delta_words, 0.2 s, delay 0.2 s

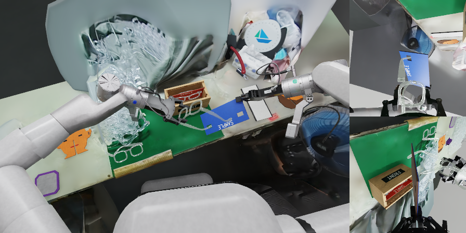R 222 588 298, -77 63 7, -62 -74 -26, 2. L 29 610 255, 90 39 -16, 13 10 99, 46. Camera 844, 0 93 37, 100 0 0

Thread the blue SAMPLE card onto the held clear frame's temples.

R right 0 tipaway 0 close 2 L right 15 up 9 away 6 tipaway 0 close 46
